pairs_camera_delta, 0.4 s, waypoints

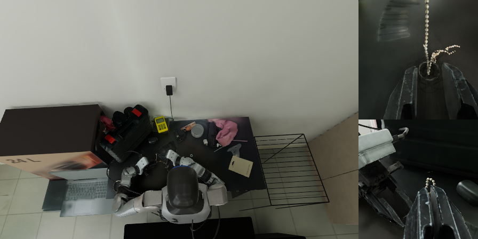R -110 203 1100, -92 -20 34, 33 -84 42, 1. L -149 257 1168, 79 -24 57, 52 75 -41, 20. Camera 1178, -2 -46 -89

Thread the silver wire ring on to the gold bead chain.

R: position x=+9 y=-12 z=+26 rotation rx=-2.2 ry=+3.9 rz=-1.1 grip=-1 | L: position x=+0 y=+3 z=+5 rotation rx=+0.0 ry=+0.1 rz=+0.0 grip=-2
